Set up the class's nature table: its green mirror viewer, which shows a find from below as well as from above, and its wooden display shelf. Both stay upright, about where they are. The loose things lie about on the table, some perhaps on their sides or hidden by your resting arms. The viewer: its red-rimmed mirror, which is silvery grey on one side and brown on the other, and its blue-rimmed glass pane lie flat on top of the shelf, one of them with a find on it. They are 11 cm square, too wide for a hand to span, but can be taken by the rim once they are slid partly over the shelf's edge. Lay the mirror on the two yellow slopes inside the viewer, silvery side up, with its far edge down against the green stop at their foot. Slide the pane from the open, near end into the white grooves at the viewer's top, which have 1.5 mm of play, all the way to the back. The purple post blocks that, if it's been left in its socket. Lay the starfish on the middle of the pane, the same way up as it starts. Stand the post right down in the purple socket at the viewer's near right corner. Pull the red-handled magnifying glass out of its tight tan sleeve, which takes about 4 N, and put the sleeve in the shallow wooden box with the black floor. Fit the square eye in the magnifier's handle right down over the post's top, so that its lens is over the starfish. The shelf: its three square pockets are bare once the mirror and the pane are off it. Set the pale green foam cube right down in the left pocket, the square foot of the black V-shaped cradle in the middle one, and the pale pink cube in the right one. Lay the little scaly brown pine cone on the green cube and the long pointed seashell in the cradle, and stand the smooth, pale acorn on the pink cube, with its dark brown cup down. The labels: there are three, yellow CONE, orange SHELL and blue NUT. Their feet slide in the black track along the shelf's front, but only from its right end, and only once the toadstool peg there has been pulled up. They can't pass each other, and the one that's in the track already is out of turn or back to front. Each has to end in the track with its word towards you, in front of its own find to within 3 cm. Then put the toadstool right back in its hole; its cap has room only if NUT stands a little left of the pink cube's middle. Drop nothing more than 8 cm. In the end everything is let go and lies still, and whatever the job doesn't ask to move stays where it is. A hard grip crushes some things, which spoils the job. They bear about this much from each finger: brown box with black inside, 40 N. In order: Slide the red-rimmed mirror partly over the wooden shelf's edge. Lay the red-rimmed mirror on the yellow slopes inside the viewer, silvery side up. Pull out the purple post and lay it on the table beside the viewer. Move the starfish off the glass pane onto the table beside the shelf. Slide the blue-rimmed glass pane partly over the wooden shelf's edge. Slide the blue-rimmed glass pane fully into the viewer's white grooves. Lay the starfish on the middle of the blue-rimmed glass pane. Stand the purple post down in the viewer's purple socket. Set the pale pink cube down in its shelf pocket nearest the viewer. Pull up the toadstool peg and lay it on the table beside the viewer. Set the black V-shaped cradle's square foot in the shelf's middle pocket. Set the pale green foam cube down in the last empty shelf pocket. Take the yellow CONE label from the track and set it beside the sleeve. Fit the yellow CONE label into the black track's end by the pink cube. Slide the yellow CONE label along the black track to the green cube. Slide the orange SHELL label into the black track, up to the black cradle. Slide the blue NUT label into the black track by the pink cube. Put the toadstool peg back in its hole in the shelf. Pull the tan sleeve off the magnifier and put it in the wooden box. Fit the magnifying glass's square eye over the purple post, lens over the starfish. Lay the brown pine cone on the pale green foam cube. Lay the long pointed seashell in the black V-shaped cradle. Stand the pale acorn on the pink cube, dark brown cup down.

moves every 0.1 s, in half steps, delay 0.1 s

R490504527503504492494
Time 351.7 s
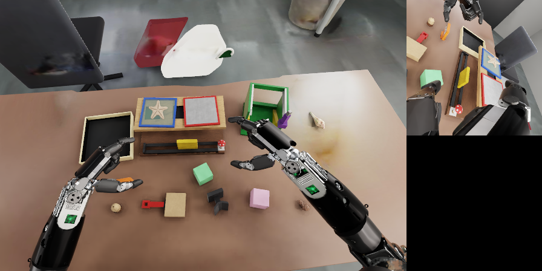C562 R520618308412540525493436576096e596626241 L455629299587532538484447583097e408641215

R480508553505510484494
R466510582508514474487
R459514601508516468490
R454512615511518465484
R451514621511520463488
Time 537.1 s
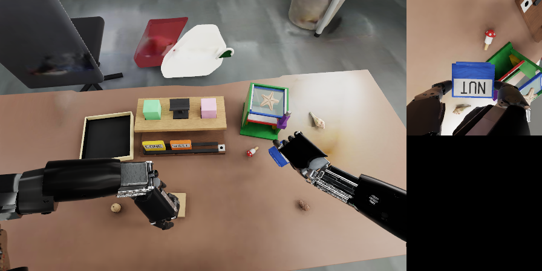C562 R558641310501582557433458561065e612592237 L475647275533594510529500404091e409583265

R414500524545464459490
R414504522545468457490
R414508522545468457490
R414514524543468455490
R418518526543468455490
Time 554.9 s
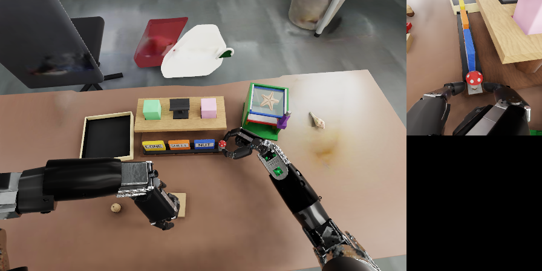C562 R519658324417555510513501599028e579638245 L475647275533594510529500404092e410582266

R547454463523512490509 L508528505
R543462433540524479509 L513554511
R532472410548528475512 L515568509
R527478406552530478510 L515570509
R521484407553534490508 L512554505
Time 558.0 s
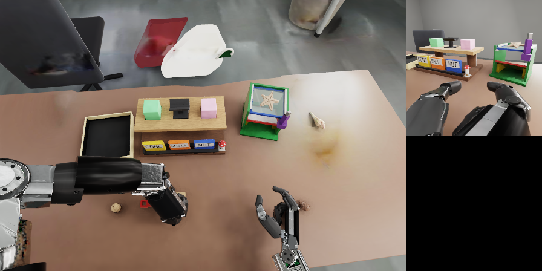C562 R544645280457500590590500543041e566630178 L480657278533594512532501405072e419585271

L576460535525444488490
L584468538525440486490
L587472544523438484490
L585474550519436481490
L584478558513434481490
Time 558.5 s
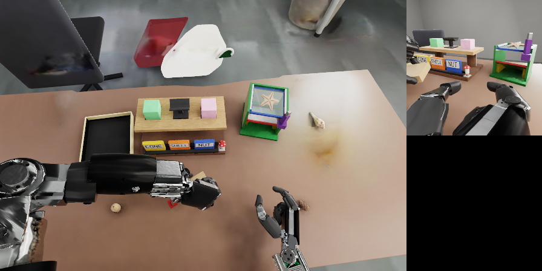C562 R544645280457500590590500543041e566630178 L500648289525583550578513438072e425590273

L584480564507434480490
L580486566495434486490
L576494563487432489490e588542506
L570496557479434490490e590536500
L567498547471436490490
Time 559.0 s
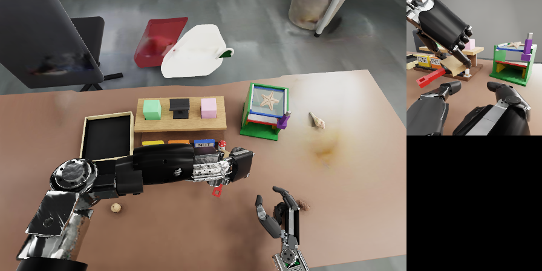C562 R544645280457500590590500543041e566630178 L520645305500582557600503496072e444598276

L555494538471446490490
L548492527473454490490
L533494522480466493490
L525496514486476495490
L509498509494488498490e518486497
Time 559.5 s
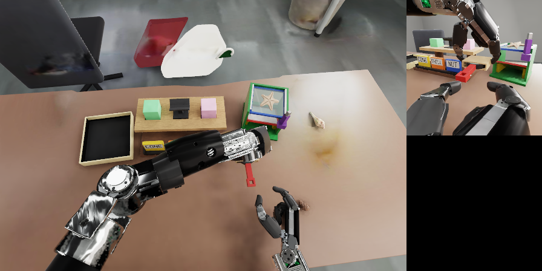C562 R544645280457500590590500543041e566630178 L532644313487593534593500537072e462602274

L504498502e506486502
L496498506
L498498504
L498498504
L498500504
hold
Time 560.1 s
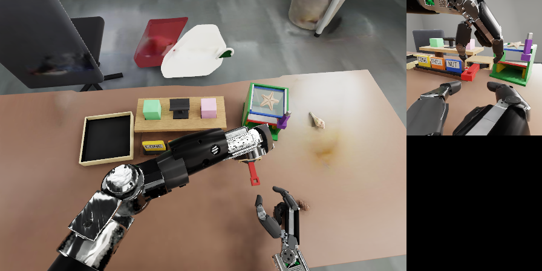C562 R544645280457500590590500543041e566630178 L533643313487594532592500540072e464600274

hold
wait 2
R485502513506496500500
R472502526512492501500
R469506536510494501500
R473510538
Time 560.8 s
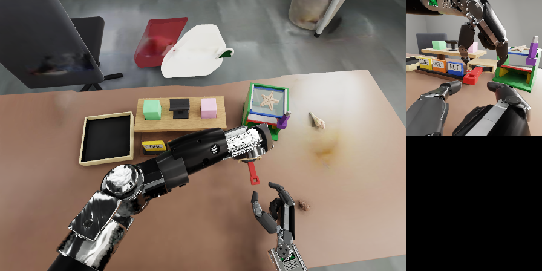C562 R541645284455496589589498545041e566633182 L533643314487594532592500540072e464600274

R482510529
R489508519
R493506510500498500486
R496502506500498500486
R498502504500500500479
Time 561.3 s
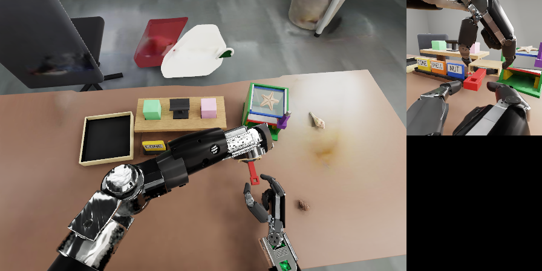C562 R537646290454494588589498546037e564638188 L533643314487594532592500540072e464600274

R498502502500500500485
R500502500498500500478
R500502500498500500481
R500502500500500500481
R500502500500500500481
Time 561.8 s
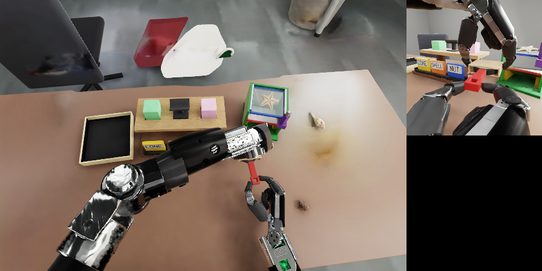C562 R537646290454495588589498546023e564638188 L533643314486594532592500540072e464600274

hold
hold
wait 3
R501502488 L499498510
R502502476 L497498520
R502500468 L498496526
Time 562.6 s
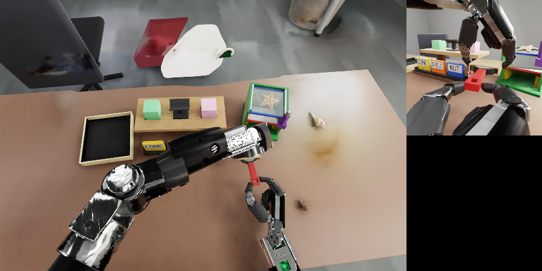C562 R537647289454495588589498546023e564638187 L532644315486594532592500540072e465600274

R502498468 L500498526
R502498470 L502498524
R504498470 L500498524
R501498482 L501498512
R500498494
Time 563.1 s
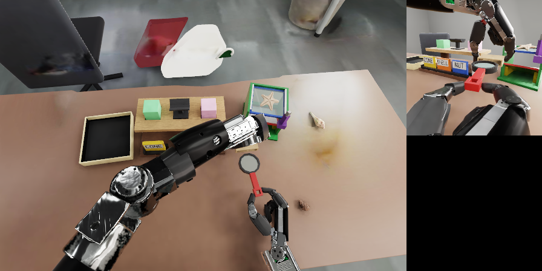C562 R538647282454495588589498546023e565633181 L531643322486594532592500540072e469599273

R500496498 L504498498
R500496498
R500496500
R500496500
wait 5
L476486498500498494490
L452474497501494488490
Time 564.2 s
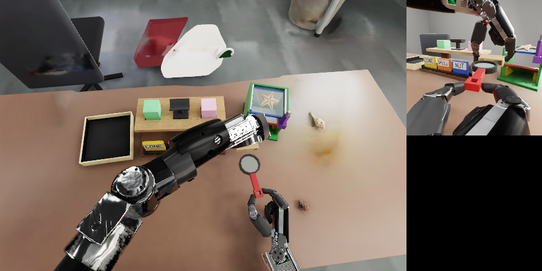C562 R538647281454495588589498546022e565633181 L532642321487594532592499540072e466598273

L418460500503490482490
L406452495506490476490
L390444496506488474490
L384442492504486472490e357480482
L378450497502486476490e366476471
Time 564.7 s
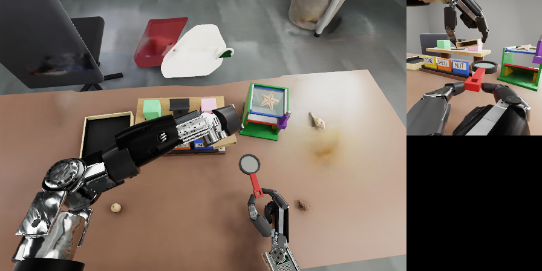C562 R538647281454495588589498546022e565633181 L510630320502593536586480547072e437597275

L373460503501486482490
R507486517500496500490 L373476509497484488490
R514472535500492498490 L369490515492484493490
R524452558502490496490 L368504519490484497490
R529440572504486498490 L370508521488484501490
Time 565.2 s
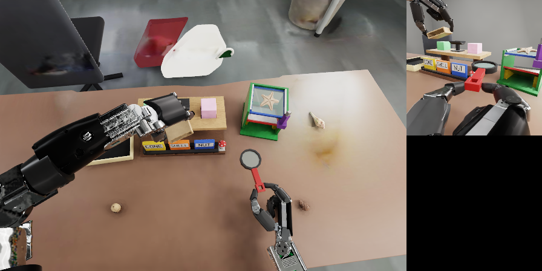C562 R540643286450496587587498550022e568635185 L478623322509593534576471558072e410593266

R534434585506484496490 L370512523488484501490
R540434591506484494490 L370510525488482501490
R545436595509484493490 L368516523488482503490
R547444598511484493490 L372518523490484503490
R549452600511488493490 L382544520491488511490
